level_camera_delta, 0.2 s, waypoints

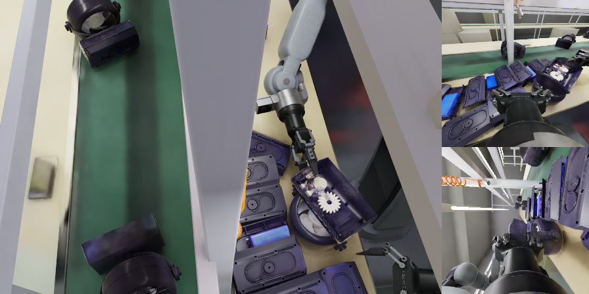R 217 830 368, 17 -1 -98, -2 100 -1, 63. L 289 845 137, -78 61 15, 16 -3 99, 102. Camera 992, 0 88 48, 100 0 0

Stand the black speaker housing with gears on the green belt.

R502497500499500500478
